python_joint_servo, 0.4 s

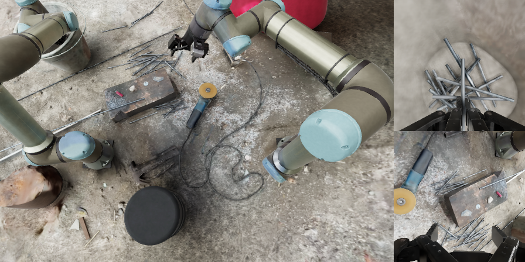R joints 125 -86 97 -117 -70 39, 340 42 299, 0 42 -91, 0 91 42, 87. L joints 96 -67 101 -124 -91 8, 572 670 73, 0 0 -100, 1 100 0, 6. Camera -207 -18 1082, 28 0 -96, -1 -100 -1
right.servo_j([2.185, -1.500, 1.696, -2.035, -1.222, 0.673])
right.gripper.move(0.087)
left.servo_j([1.680, -1.175, 1.759, -2.165, -1.585, 0.133])
left.gripper.move(0.006)

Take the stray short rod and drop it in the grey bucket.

left.servo_j([1.681, -1.176, 1.765, -2.170, -1.585, 0.134])
left.gripper.move(0.022)
